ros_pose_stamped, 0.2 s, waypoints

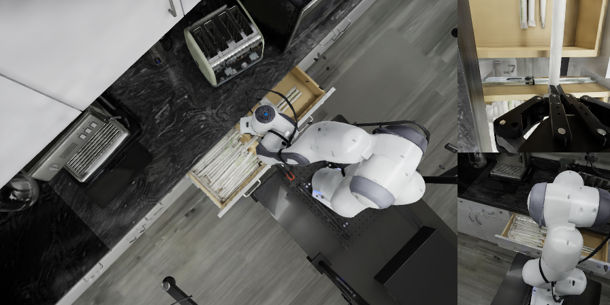R 387 76 -26, -7 0 -100, -100 -2 7, 4. Camera 342 318 1239, 7 -6 -100, -70 -72 0
pose: {position: {x: 0.3873, y: 0.0759, z: -0.0262}, orientation: {x: 0.713, y: -0.700, z: -0.027, w: 0.026}}
gripper: {position: 0.0038}

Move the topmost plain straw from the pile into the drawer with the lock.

pose: {position: {x: 0.3852, y: 0.0351, z: -0.0179}, orientation: {x: 0.716, y: -0.697, z: -0.030, w: 0.029}}
gripper: {position: 0.0000}
